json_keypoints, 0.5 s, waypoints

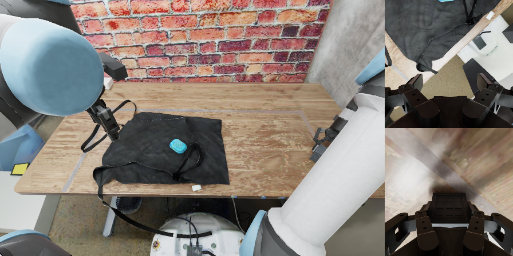R 471 -505 27, -35 36 -86, -71 -70 0, 49. L 331 249 325, 0 1 -100, -68 -73 -1, 85. Camera 28 20 654, 68 2 -73, 2 -100 -1
{"right": {"points": [512.9, -548.1, 131.1, 495.2, -480.8, 27.3, 446.0, -529.4, 27.3]}, "left": {"points": [330.3, 247.9, 445.1, 294.7, 210.4, 324.8, 366.5, 286.9, 325.5]}}

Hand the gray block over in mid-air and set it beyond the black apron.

{"right": {"points": [509.4, -514.1, 216.3, 480.0, -460.5, 112.0, 458.6, -480.1, 112.0]}, "left": {"points": [330.2, 247.9, 445.0, 294.6, 210.4, 324.6, 366.4, 287.0, 325.3]}}
